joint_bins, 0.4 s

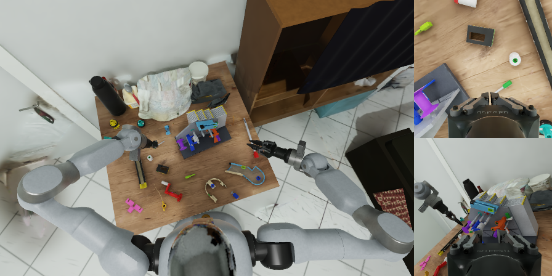R joints -59 -4 -9 107 94 1 -43, 428 -244 240, 50 83 -26, 69 -56 -46, 28. L joints -55 -41 120 -102 38 -32 20, 496 229 104, 20 -21 -96, 20 97 -17, 5. Camera 78 -21 1264, 36 -2 -93, -8 -100 -1

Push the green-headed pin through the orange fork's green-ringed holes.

128 128 128 128 128 128 128 71 135 95 133 167 173 83 76 70
